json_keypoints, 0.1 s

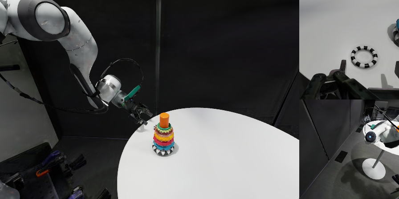R 651 3 52, 39 -76 -52, -90 -44 -3, 80. Camera 186 -484 542, 61 63 -47, 72 -70 -1
{"arm": {"points": [603.6, 93.8, 114.3, 695.4, 24.6, 53.8, 606.1, -19.3, 50.4]}}

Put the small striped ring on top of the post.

{"arm": {"points": [610.8, 95.0, 104.5, 699.0, 21.2, 44.3, 609.0, -20.3, 44.9]}}
